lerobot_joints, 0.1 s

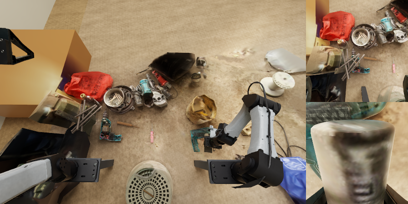R joints -27 195 63 38 1 -18, 129 -378 87, -5 1 -100, -17 -99 -1, 51. L joints 12 76 98 -83 6 12, 275 352 811, 49 1 -87, -2 -100 -2, 98. Camera 55 2 1059, 37 1 -93, 1 -100 0
{"right_j1.pos": -27.3, "right_j2.pos": 195.0, "right_j3.pos": 63.4, "right_j4.pos": 38.5, "right_j5.pos": 0.5, "right_j6.pos": -17.5, "right_grip.pos": 52, "left_j1.pos": 12.1, "left_j2.pos": 76.1, "left_j3.pos": 97.8, "left_j4.pos": -83.0, "left_j5.pos": 5.5, "left_j6.pos": 12.4, "left_grip.pos": 100}

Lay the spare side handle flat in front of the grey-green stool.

{"right_j1.pos": 2.8, "right_j2.pos": 195.4, "right_j3.pos": 61.5, "right_j4.pos": 43.5, "right_j5.pos": 0.1, "right_j6.pos": 12.4, "right_grip.pos": 40, "left_j1.pos": 12.1, "left_j2.pos": 76.1, "left_j3.pos": 97.8, "left_j4.pos": -83.0, "left_j5.pos": 5.5, "left_j6.pos": 12.4, "left_grip.pos": 100}
